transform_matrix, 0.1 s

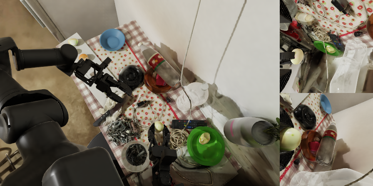R 306 32 210, 54 72 -44, 73 -66 -20, 44. L 261 230 220, 38 -85 -36, 50 -14 86, 88. Camera 194 23 1063, 15 22 -96, 82 -57 0
right matrix: 0.430 0.727 0.536 0.306 0.213 -0.658 0.722 0.032 0.877 -0.196 -0.438 0.210; gripper: 0.044
left matrix: 0.780 0.497 0.380 0.261 0.505 -0.142 -0.852 0.230 -0.369 0.856 -0.361 0.220; gripper: 0.088

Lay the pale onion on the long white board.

right matrix: 0.451 0.695 0.561 0.294 0.090 -0.660 0.746 0.067 0.888 -0.286 -0.360 0.218; gripper: 0.000
left matrix: 0.824 0.463 0.326 0.267 0.379 -0.022 -0.925 0.170 -0.421 0.886 -0.193 0.221; gripper: 0.089
